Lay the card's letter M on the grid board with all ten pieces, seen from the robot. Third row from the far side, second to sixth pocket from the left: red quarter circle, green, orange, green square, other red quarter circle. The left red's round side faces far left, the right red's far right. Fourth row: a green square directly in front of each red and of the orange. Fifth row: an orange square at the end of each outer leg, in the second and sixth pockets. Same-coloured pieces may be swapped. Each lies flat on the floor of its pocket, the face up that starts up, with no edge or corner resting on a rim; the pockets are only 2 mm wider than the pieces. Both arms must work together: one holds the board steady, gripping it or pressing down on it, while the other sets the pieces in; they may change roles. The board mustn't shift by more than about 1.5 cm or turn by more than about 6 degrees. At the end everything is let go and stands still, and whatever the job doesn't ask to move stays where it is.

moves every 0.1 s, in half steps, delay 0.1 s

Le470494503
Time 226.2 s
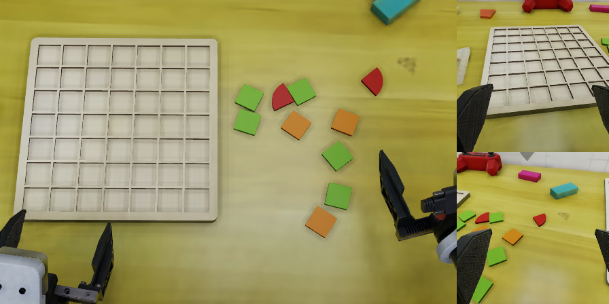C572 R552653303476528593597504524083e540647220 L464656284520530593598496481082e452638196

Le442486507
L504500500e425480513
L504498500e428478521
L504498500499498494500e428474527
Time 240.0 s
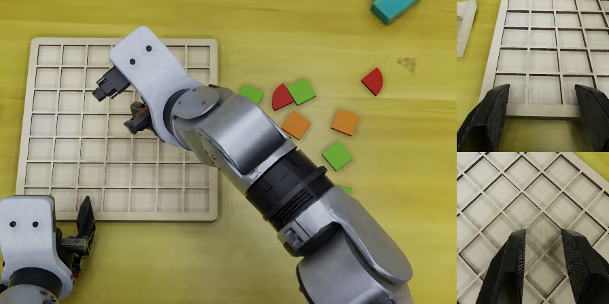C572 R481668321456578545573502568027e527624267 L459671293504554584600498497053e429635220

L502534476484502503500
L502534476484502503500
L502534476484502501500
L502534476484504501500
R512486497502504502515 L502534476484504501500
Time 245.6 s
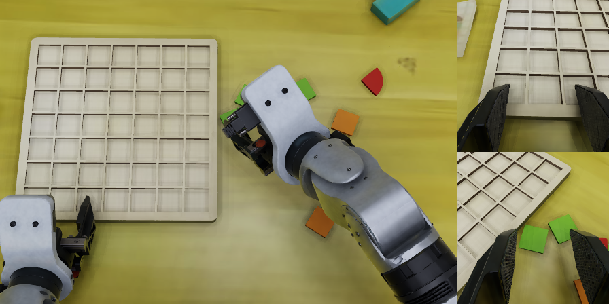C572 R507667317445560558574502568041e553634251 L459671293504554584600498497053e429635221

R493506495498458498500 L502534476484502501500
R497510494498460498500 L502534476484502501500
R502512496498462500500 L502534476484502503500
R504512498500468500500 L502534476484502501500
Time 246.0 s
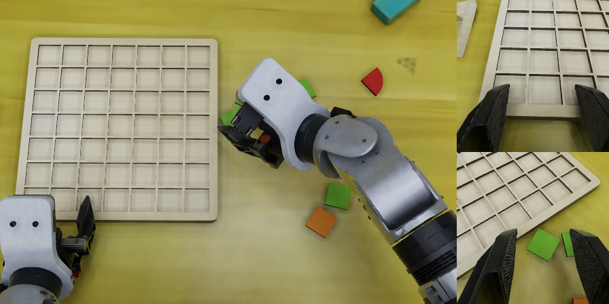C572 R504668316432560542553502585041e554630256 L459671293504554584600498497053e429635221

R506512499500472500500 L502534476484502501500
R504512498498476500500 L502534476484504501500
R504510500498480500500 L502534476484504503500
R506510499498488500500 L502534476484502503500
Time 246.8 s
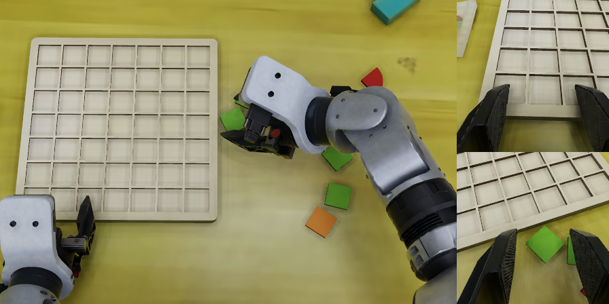C572 R504670316425560527534501594041e550627261 L459671293504554584600498497053e429635221

R506500501 L502534476484502503500
R506500501 L502534476484502501500
R504500502 L502534476484502501500
R504500502 L502534476484504501500
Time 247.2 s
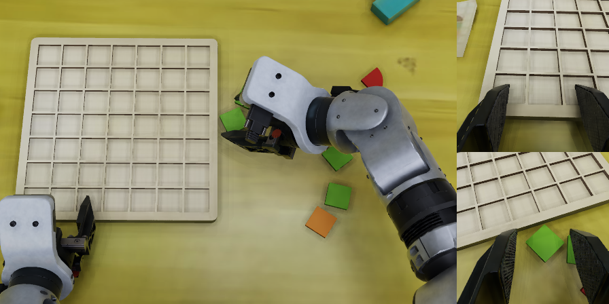C572 R504670316425560527534501594041e550627261 L459671293504554584600498497053e429635221

R504500502 L502534476484504503500
R504500502 L502534476484502503500
R504500502 L502534476484502501500
R504500502 L502534476484502501500
R504500502 L502534476484504501500
R504500502 L502534476484504503500
L502534476484502503500
L502534476484502501500
L502534476486502501500
L502534476484504501500
L502534476484504503500
R504508504493502485460 L502534476484504503500
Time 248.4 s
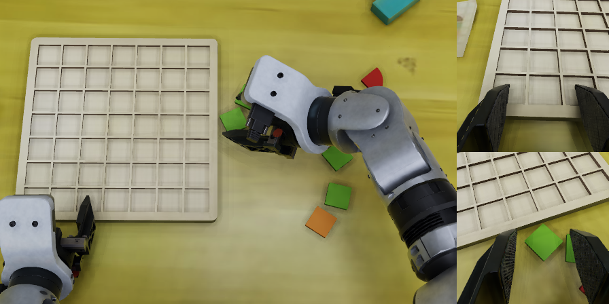C572 R504670316425560527535501594041e549627261 L459671293504553584600497497053e429635221

R507516507487502471460 L502534476484502503500
R506522503490502473473 L502534476484502503500
R502526498495500484493 L502534476484502503500
R502524498497500494500 L502534476484504503500
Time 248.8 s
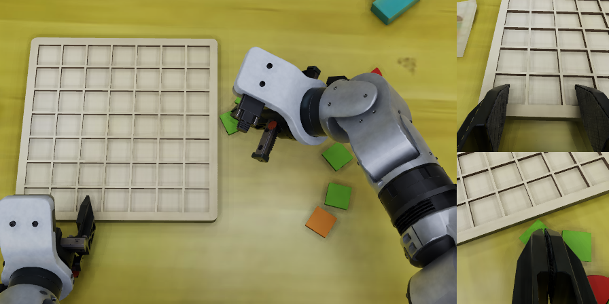C572 R505672317432569524536502593000e548625263 L459671293504553584600497497053e429635221

R500520500 L502534476484504503500
R500514498 L502534476484504503500
R502514496 L502534476484504503500
R504514496 L502534476484504503500
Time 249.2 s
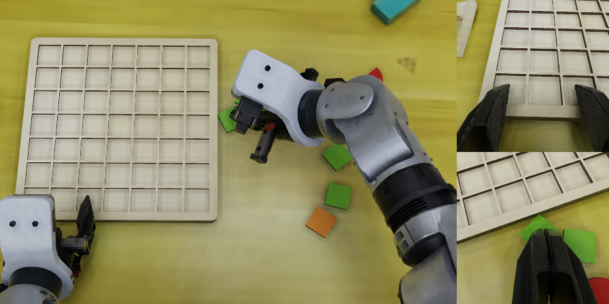C572 R505673318432569525536502593000e547625263 L459671293504553584600497497053e429635221

R504514496 L502534476484504503500
R505514490 L502534476484502503500
R507512483 L502534476484504503500
R510512477 L502534476484504503500
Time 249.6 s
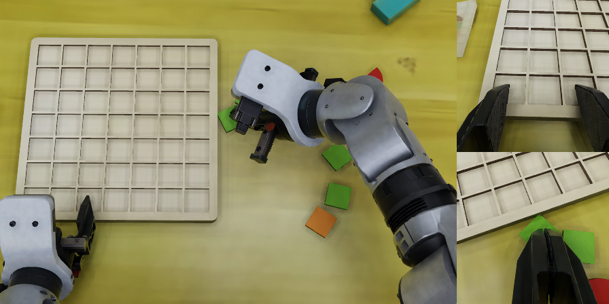C572 R505673318432569525536501593000e547626263 L459671293504553584600497497053e429635221

R510512475 L502534476484504503500
R508512477 L502534476484502503500
R508512477 L502534476484502503500
R510512477 L502534476484504503500
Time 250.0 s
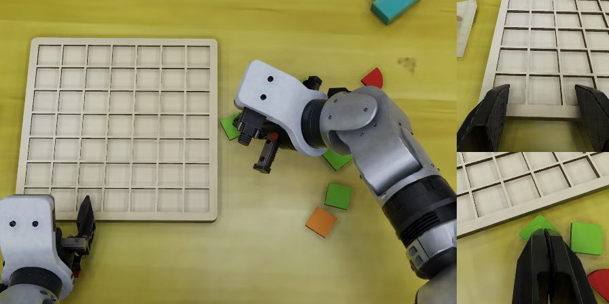C572 R506673315432569525535500593000e550627261 L458671293504554584600497497053e429635221

R510512475 L502534476484504503500
R508512481 L502534476484504503500
R505512488 L502534476484504503500
R505510491 L502534476484504503500
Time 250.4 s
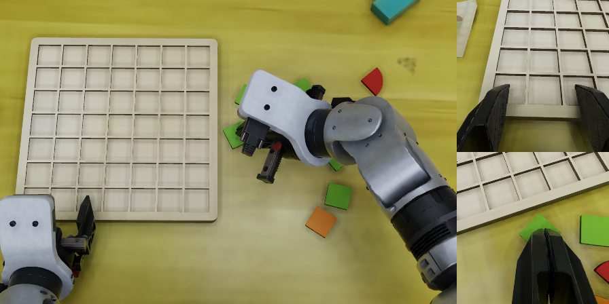C572 R506673313432569525536500593000e552627259 L459671293504554584600497497053e429635221

R503506494 L502534476484504503500
R504498496 L502534476484502503500
R504490496 L502534476484502503500
R500482496505500514540 L502534476484504503500
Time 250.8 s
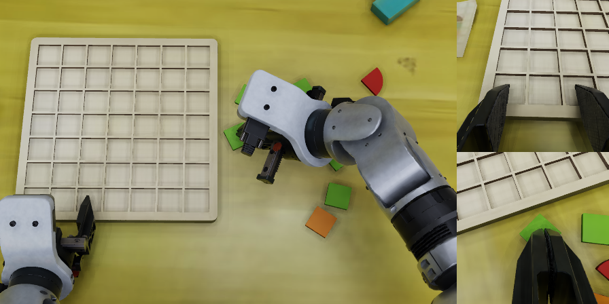C572 R507673312433571524536502593000e553628258 L458671293504554584600497497053e429635221

R494476499513500529540 L502534476484504503500
R490476503512498527531 L502534476484504503500
R495482507509498513511 L502534476484504503500
R496492504 L502534476484504503500
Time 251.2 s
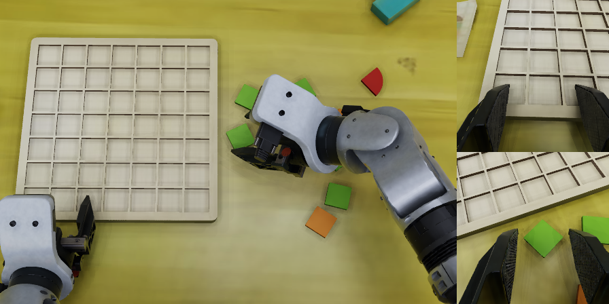C572 R507671312425561527536502593041e555629256 L459671293504554584600497497053e429635221

R496496502 L502534476484504503500
R498496502 L502534476484504503500
R496496500 L502534476484504503500
R496496500 L502534476484502503500
R498496502 L502534476484502503500
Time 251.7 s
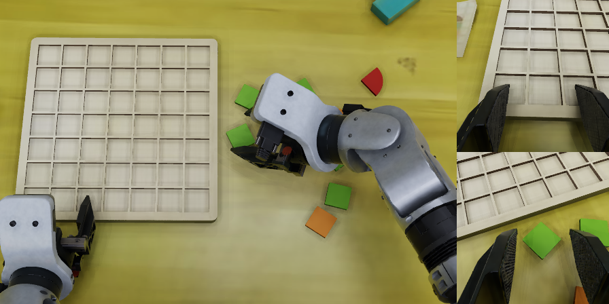C572 R506670312425560527536502593041e555629256 L459671293504554584600497497053e429635221

R498498500 L502534476484502503500
L502534476484504503500
R498506500 L502534476484504503500
R498514500 L502534476484504503500
R498518500 L502534476484504501500
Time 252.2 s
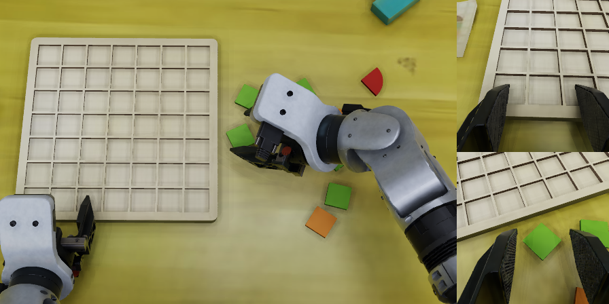C572 R506671312425560528536502593041e554629256 L458671293504554584600497497053e429635221

R500520498 L502534476484504503500
R498516496500496500500 L502534476484504503500
R498516496 L502534476484502503500
R497518494 L502534476484502501500
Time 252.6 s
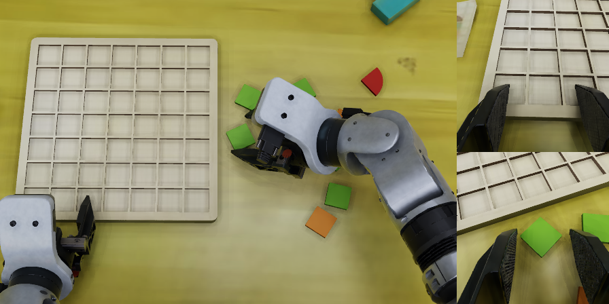C572 R507674312425560527536503593041e553630256 L459671293504554584600498497053e429635221

R498512496 L502534476484502501500
R498508496 L502534476484504503500
R497508494 L502534476484504503500
R497508494500498498485 L502534476484502503500
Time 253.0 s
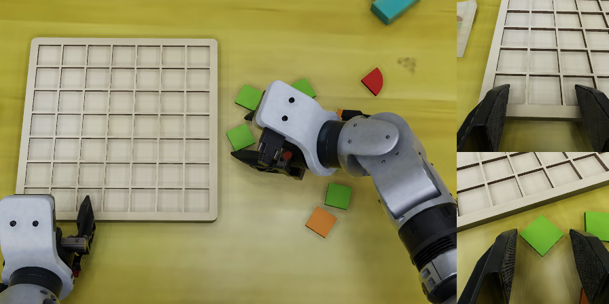C572 R506674312424559527535502594041e552630257 L459671293504554584600498497053e429635221

R497508494500498498485 L502534476484502501500
R500508496500500498491 L502534476484502501500
R500508496500500498493 L502534476484504503500
R500508496498500498493 L502534474484504503500
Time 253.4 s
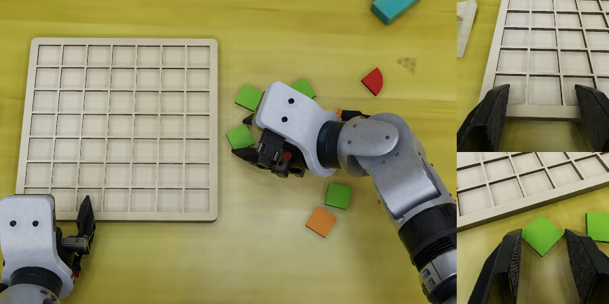C572 R506674312424559527535502594033e552630257 L458671293504554584600498497053e429635221

R500508496498500498493 L502534476484504503500
R500508496 L502534476484504501500
R500508496 L502534476484502501500
R500508496 L502534476484502503500
R500508496 L502534476484502503500
R500508496 L502534476484502503500
R500508496 L502534476484504501500
R500508496 L502534474484504501500
R500508496 L502534476484504501500
R500508496 L502534476486502501500
R500506496 L502534476484502503500
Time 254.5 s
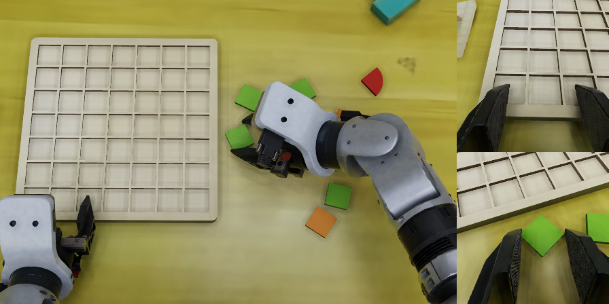C572 R506674312423558527535502594033e552630256 L459671293504554584600497496053e429635221

R500500496 L502534476484502503500
R500492496 L502534474484502503500
R502480496 L502534474484502503500
R502468498 L502534476484504503500
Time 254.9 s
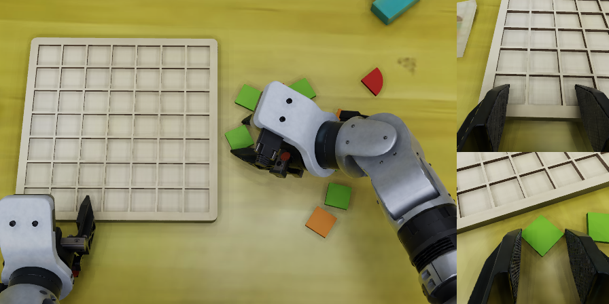C572 R506674311425560527535502594033e553630256 L459671293504553584600497497053e429635221

R490456503502504498490 L502534476484504503500
R479448508500510498490 L502534474484502503500
R459450518497520492504 L502534474484502503500
R444454525497526490500 L502534476484502503500
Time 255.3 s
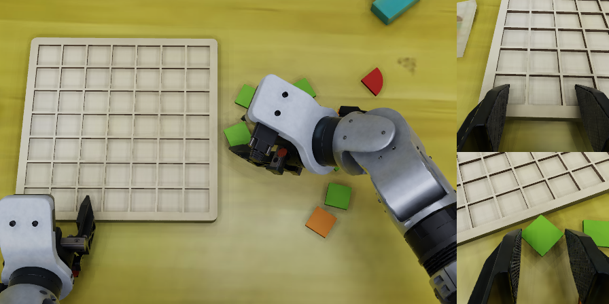C572 R504668312429563530540502591033e553628257 L459671293504553584600497497053e429635221

R430466528493532487490 L502534476484504503500
R426476529491534485490 L502534474484504503500
R434488530491534485504 L502534474484504503500
R448500527491532487500 L502534476484502503500
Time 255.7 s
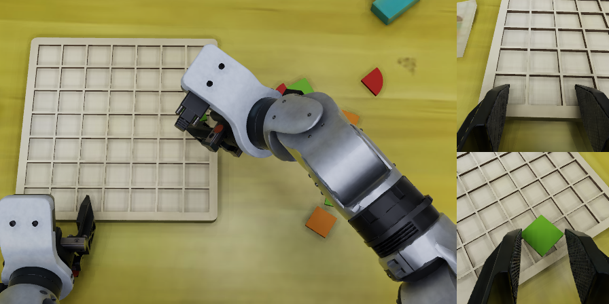C572 R490663316441570539556502583033e544627263 L459671293504553584600497497053e429635221

R472504521493524491490 L502534476484502503500
R480504520495520492490 L502534474484502503500
R476502518497516494504 L502534474484504503500
R471502515498514496500 L502534474484504503500
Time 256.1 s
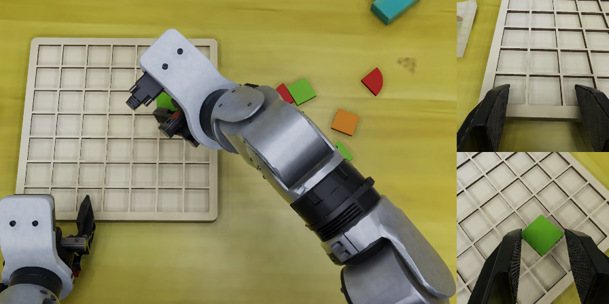C572 R486665319450575542566502575033e535626265 L458671293504553584600497497053e429635221

R479504514500512496490 L502534474484504503500
R487506515500510496490 L502534476484502503500
R485504513500506496504 L502534474484502503500
R485500513502504498500 L502534474484502503500
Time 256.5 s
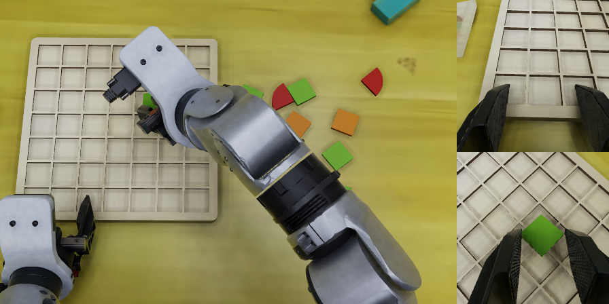C572 R483668320456579543572503569033e528625266 L458671293504553584600497497053e429635221

R489502509504502500490 L502534474484504503500
R489504507 L502534474484504503500
R489502509506500501504 L502534474484504503500
R491500507 L502534474484502503500
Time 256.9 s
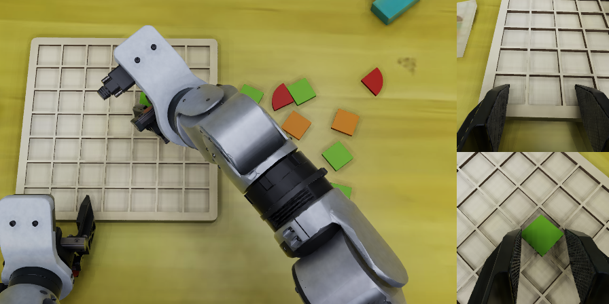C572 R482670321457579544574503567033e526624266 L458671293504553584600497497053e429635221

R490494505504498502490 L502534474484502503500
R490490505506496501490 L502534476484502503500
R492488505506496501504 L502534476484504503500
R490488505506496499500 L502534474484504503500
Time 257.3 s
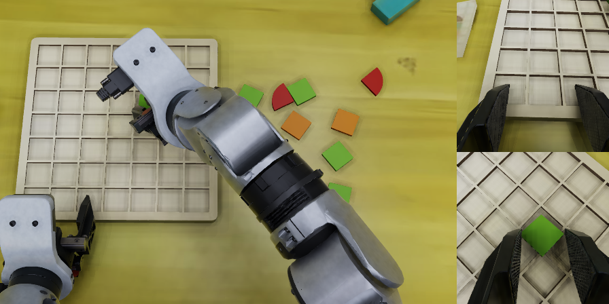C572 R482670321457579544574503568033e525624266 L458671293504553584600497497053e429635221

R492488505504498500490 L502534474484504503500
R492490505 L502534474484504503500
R492490505504498502504 L502534474484502503500
R492490505504496502500 L502534474484502503500
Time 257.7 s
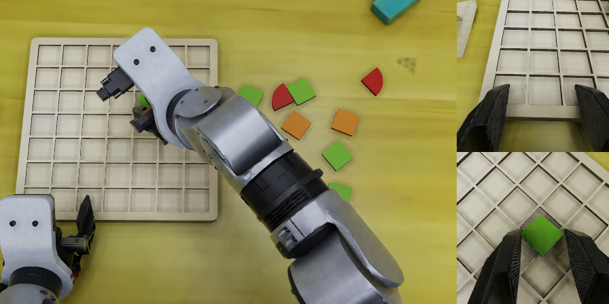C572 R482671321458579544574503567033e525624266 L458671293504554584600497497053e429635221

R490488505506496501490 L502534474484502503500
R490488505506496501490 L502534474484504503500
R490488505506498501504 L502534476484504503500
R490488505504496502500 L502534474484502503500
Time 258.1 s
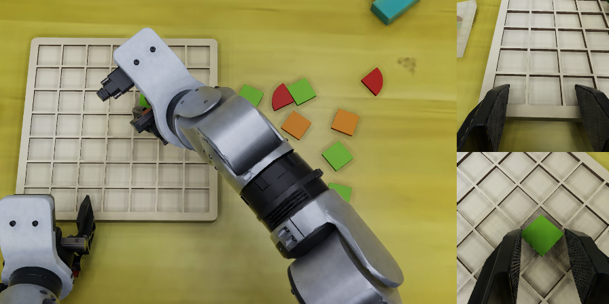C572 R482670321457579544574503568033e525624266 L458671293504554584600497497053e429635221

R490488505504496502490 L502534474484502503500
R490490505 L502534476484502503500
R490488505506498501504 L502534476484504503500
R490488505506498501500 L502534474484504503500
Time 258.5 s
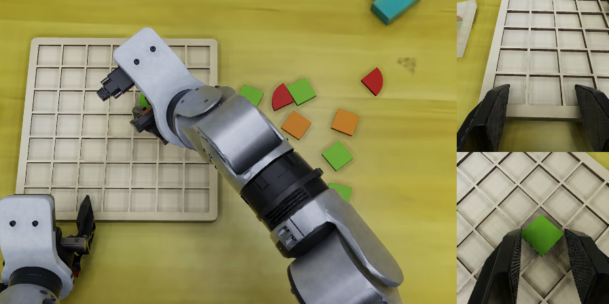C572 R482671321457579543574503568033e525624266 L458671293504554584600497497053e429635221

R490488503506496501490 L502534474484504503500
R490488503 L502534476484502503500
R490490503504496502504 L502534474484502503500
R492490505 L502534474484502503500
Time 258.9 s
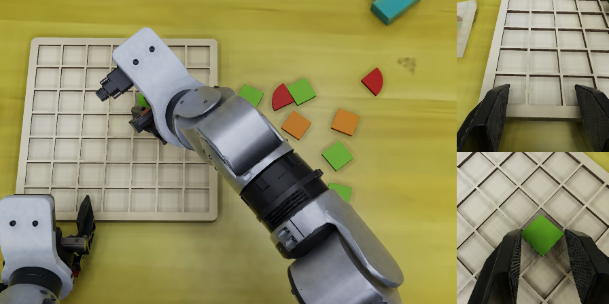C572 R481670321457579544573503568033e525624266 L458671293504554584600497497053e429635221

R492490505504498500490 L502534476484504503500
R492488505 L502534474484504503500
R492488505506498499504 L502534474484504503500
R490488503506496501500 L502534474484504503500
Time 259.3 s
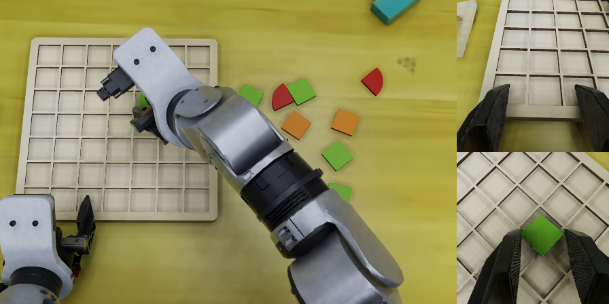C572 R482671321457579544574503567033e525624266 L458671293504554584600497497053e429635221

R490488503504496502490 L502534476484502503500
R490490503 L502534474484502503500
R492490505504498502504 L502534474484502503500
R492490505 L502534474484504503500
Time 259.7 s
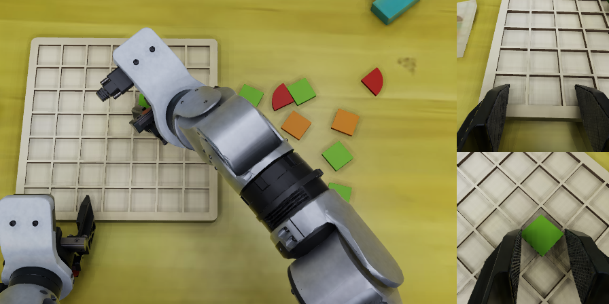C572 R482670321457579543574503568033e525624266 L458671293504554584600497497053e429635221

R490488505506498501490 L502534474484504503500
R490488505506496501490 L502534474484504503500
R486486505506496501504 L502534474484502503500
R484486505506496501500 L502534474484502503500
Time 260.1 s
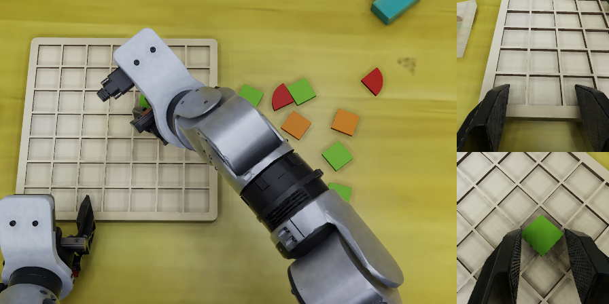C572 R482671321457579544574503568033e525624266 L458671293504554584600497497053e429635221

R488488505506496501490 L502534474484502503500
R488488505506496501490 L502534476484504503500
R488488505506496501504 L504534474484504501500
R490488505506496501500 L502534474484502503500
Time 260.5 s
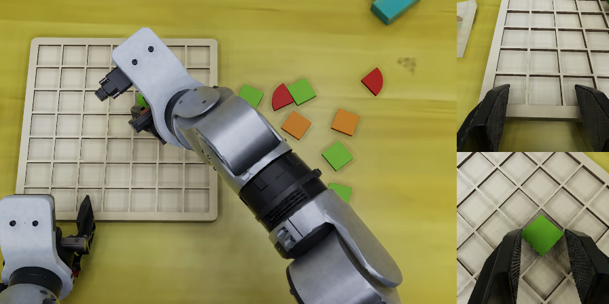C572 R481670321457579544574502568033e525624266 L458671293504554584600497497053e429635221

R490488505506496501490 L502534474484502503500
R490488503506496501490 L502534474484502503500
R490488503506496501504 L502534474484504503500
R490488505506496501500 L504534476484504503500
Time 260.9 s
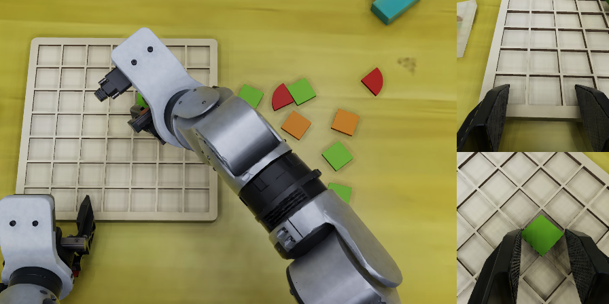C572 R481670321456578544573502568033e525624266 L458671293504554584600497497053e429635221

R492490505504498500490 L502534476484504503500
R494490505 L502534474484502503500
R494490505504498500504 L502534474484502503500
R490488505504496502500 L502534474484502503500
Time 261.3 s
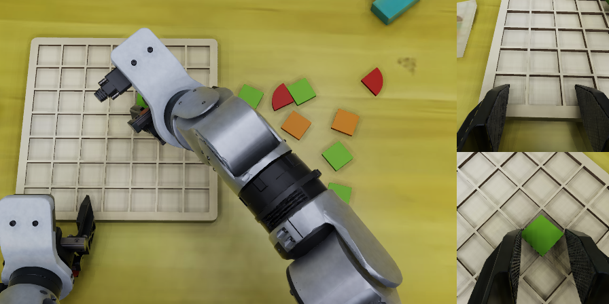C572 R481670321457579544573502568033e525624266 L458671293504554584600497497053e429635221

R490488505506496501490 L502534474484504503500
R490488505506498501490 L502534476484504503500
R490488505506498501504 L502534474484504503500
R490488505504496502500 L502534474484502503500
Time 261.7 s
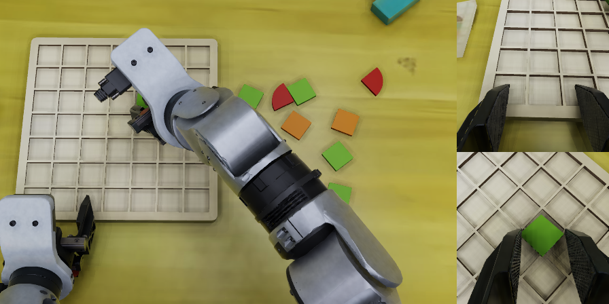C572 R481670321457579544573502568033e525624266 L458671293504554584600497497053e429635221

R490488503504496502490 L502534476484502503500
R490490503 L502534474484502503500
R490488505506498501504 L502534474484504503500
R490488505506498501500 L502534474484504503500
